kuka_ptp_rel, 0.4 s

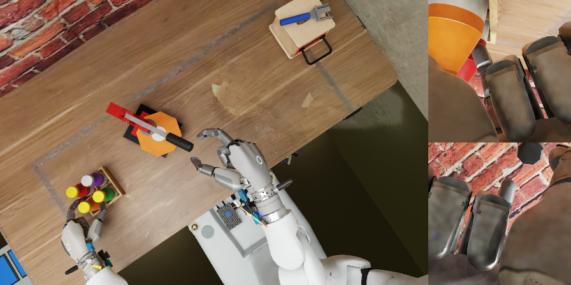R joints -67 5 -47 -145 -72 -61 8, 492 -2 347, 66 61 -44, -66 75 5, 40, tips -69 -136 233, -65 -186 234, -33 -144 134, -12 -146 130, 7 -153 122. L joints 73 22 -16 -105 37 7 -12, 549 381 61, 46 -45 -77, 71 70 1, 55, tips -61 131 220, -60 198 221, -24 149 122, -4 151 119, 16 156 110. Camera 450 -7 979, 6 -5 -100, -55 -83 1

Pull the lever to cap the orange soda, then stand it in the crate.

R: GRIP(42.6)
L: PTP_REL {A1 4.33, A2 1.24, A3 -5.52, A4 -3.96, A5 -3.26, A6 -1.28, A7 -2.77}
L: GRIP(58.6)
